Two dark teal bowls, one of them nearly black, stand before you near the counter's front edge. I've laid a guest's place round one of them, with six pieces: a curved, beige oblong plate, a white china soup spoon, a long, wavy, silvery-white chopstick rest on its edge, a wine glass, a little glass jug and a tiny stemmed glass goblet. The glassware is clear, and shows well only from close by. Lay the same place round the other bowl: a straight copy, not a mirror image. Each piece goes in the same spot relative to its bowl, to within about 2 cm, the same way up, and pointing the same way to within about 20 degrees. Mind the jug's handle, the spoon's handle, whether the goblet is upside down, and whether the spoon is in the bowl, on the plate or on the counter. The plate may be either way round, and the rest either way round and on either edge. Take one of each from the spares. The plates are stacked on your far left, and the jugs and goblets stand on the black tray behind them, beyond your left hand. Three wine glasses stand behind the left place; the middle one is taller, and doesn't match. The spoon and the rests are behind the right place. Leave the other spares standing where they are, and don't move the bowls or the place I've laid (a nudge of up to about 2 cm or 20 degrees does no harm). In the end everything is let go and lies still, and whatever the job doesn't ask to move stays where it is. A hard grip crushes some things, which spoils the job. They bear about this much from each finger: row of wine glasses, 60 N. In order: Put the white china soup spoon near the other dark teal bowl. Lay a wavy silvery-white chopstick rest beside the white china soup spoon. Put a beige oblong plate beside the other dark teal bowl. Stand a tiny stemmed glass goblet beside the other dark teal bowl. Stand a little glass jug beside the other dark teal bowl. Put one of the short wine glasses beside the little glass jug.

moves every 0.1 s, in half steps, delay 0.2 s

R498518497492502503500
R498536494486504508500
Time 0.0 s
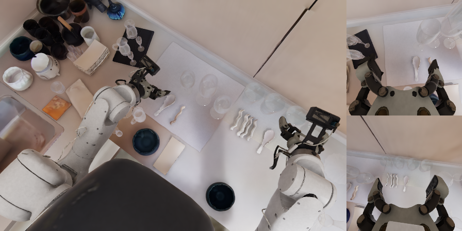C575 R604670291539556573588499453121e563687188 L489704342553560559572505431121e411697247

R494554492479504512500
R493564490475506513500e529480492
R493570490472508516500e545464484
R501572484469508515500
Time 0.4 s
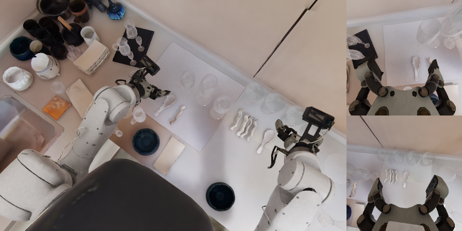C575 R603681289536568564587500451121e566685188 L489704342553560559572505431121e411697247

R503572483471508514500
R506570481469508512500
R502568482471506514469e546442499
R505562484472506513469
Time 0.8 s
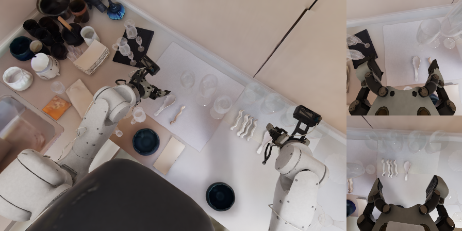C575 R601696287529584546584500446121e576676187 L489704342553560559572505431121e411697247

R507560485475508513460
R501560487476508515466
R499554488478506514460
R499546491479506512468e510470525
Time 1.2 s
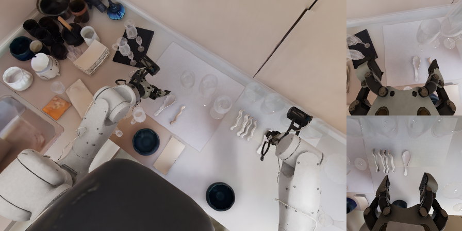C575 R601709284521594528582499443069e581668189 L489704342553560559572505431121e411697247

R498532494486504508482
R502524496489502505494
R496524498492502506500
R496522498492502506500e508480511
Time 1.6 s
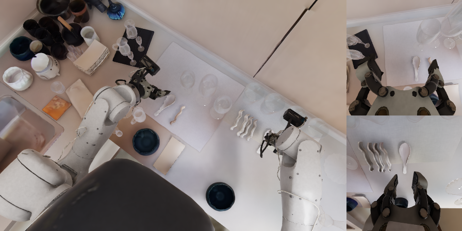C575 R600718282514598516580498440038e583663193 L489704342553560559572505431121e411697247

R496518498494502505500e511474509
R506512495496502501500
R506512495494502502500
R502514496495502504500
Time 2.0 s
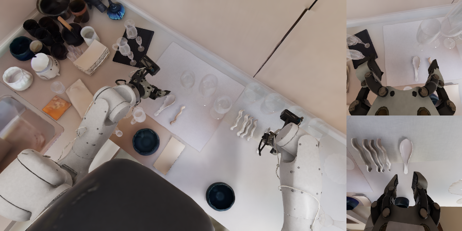C575 R599721282511599513580498440038e583661195 L489704342553560559572505431121e411697247

R497514500495500504500e507478510
R496510501e511472505
R509500496
R508498497
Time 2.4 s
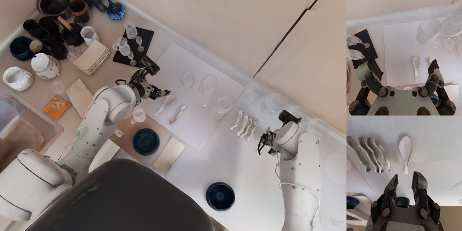C575 R599724281509599509580499440038e583659197 L489704342553560559572505431121e411697247

hold
hold
hold
R503514500
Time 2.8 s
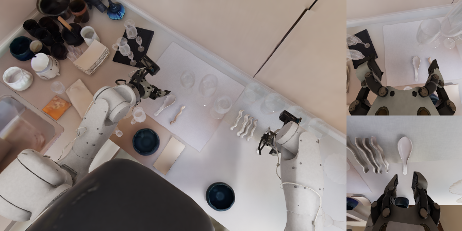C575 R599724281509599509580498440038e584658197 L489704342553560559572505431121e411697247

R502526503
R498546504
R496556505
R495556504e492504513
R495548504e497500512
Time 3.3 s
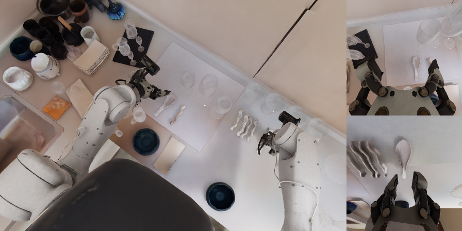C575 R601731282510599510579498439038e583659198 L489704342553560559572505431121e411697247

R501530502
R500522503
R496514501501500502462
R494508499498500501462
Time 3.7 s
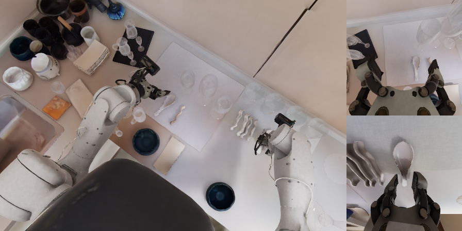C575 R601738282510599509579498439038e582660200 L489704342553560559572505431121e411697247

R496502501500500500475
R498502501500500500480
R498502501500500500480
R499500498500500500480
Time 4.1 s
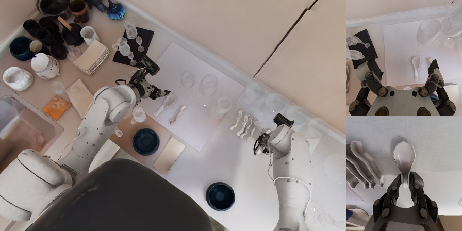C575 R600739283510599510579498439020e582661200 L489704342553560559572505431121e411697247

R497490500
R500478500
R503462500
R504452502
R504448502e518462497
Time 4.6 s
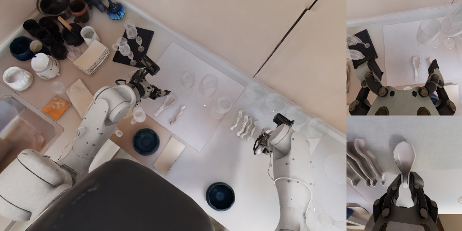C575 R600734282509599509579498439020e583658199 L489704342553560559572505431121e411697247

R506448501e518458497
R510464500
R506486501
hold
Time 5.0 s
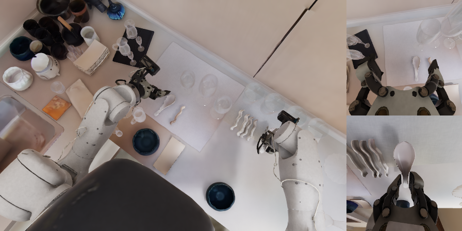C575 R600726283510599510579498439020e585654199 L489704342553560559572505431121e411697247

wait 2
R491488491495500504490
R481476484490500507490
R472460478487502509490
R466454470483502510490
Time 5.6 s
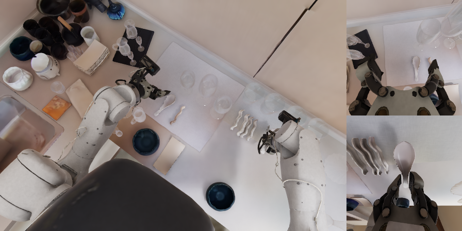C575 R598725280507600506579498439020e586651199 L489704342553560559572505431121e411697247

R465450469481500511490e510446510
R464450471482500513490e512422513
R472450468478500511490
R473452466477500509490
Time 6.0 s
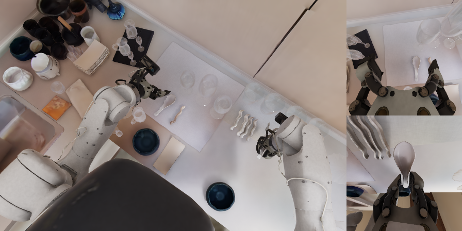C575 R589716274496600492579498438020e587643201 L489704342553560559572505431121e411697247

R467458465485500503490
R464462464
R453478465504500495490
R448492466509500491490e514470458
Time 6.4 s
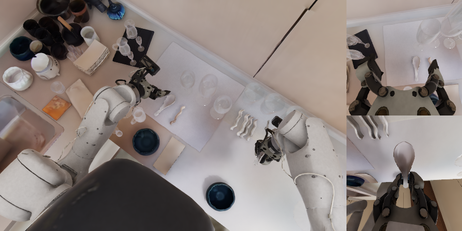C575 R581708266491598481578495438020e588630201 L489704342553560559572505431121e411697247

R455516488515500489490e509484471
R470532510519500486490
R472550516524500485490
R469560512527498486490
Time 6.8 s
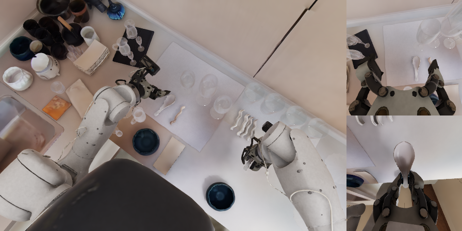C575 R573710265500600492577495436020e590627195 L489704342553560559572505431121e411697247

R476564505521498488490
R488560501515500487490
R488558501508500494490
R490554497
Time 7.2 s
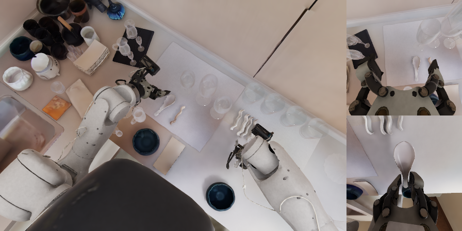C575 R569723268509599509576498435020e591630194 L489704342553560559572505431121e411697247

R494540499
R496532501e494500519
R498528504e494494522
R501524502
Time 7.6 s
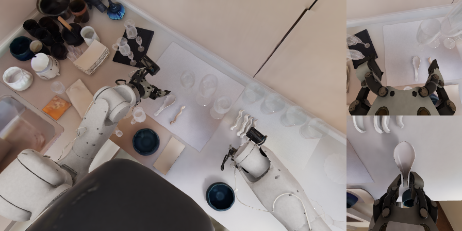C575 R568732267509599509576499435020e590632196 L489704342553560559572505431121e411697247

R500518503
R497516500
R498516501e495490516
R500516503e492486520
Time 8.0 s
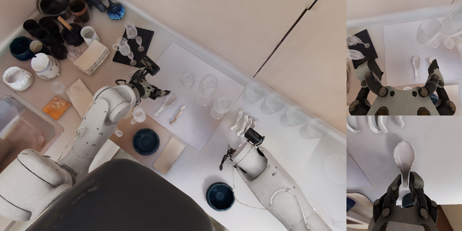C575 R568735267510599509577498436020e589632198 L489704342553560559572505431121e411697247

R502512503
R501510504
R497508502
R498504501e497494510
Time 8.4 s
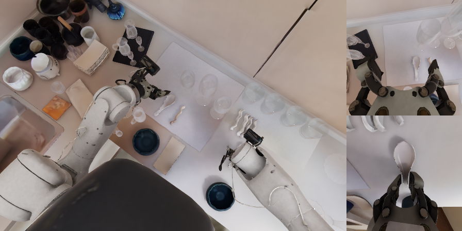C575 R568738267510599509577498436020e588631200 L489704342553560559572505431121e411697247

Re496492508
hold
hold
hold
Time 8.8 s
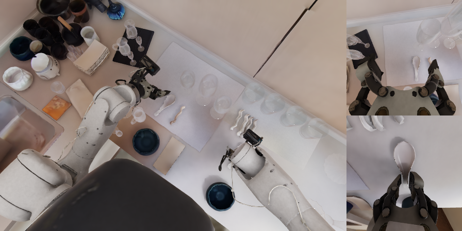C575 R568739267510599509577498436020e588631201 L489704342553560559572505431121e411697247

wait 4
R500500500500500500514
R500500500500500500512
R500500500500500500510
hold
hold
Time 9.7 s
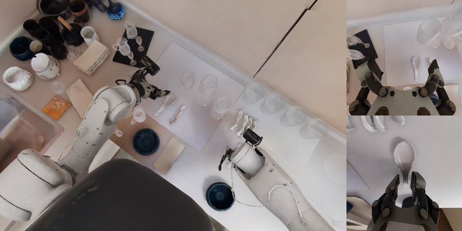C575 R568738267510599509577499436031e588630201 L489704342553560559572505431121e411697247

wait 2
R499482498
R499464498
R499440498
R502424499e499440488
R508420511502498499500e494432495
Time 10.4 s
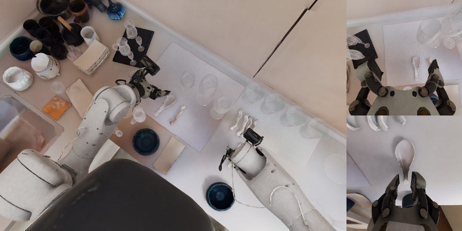C575 R567732267509599509577498436031e588626200 L489704342553560559572505431121e411697247

R520422520502496496500
R529456540505494494500
R542488554508494494500
R544506554505494494500
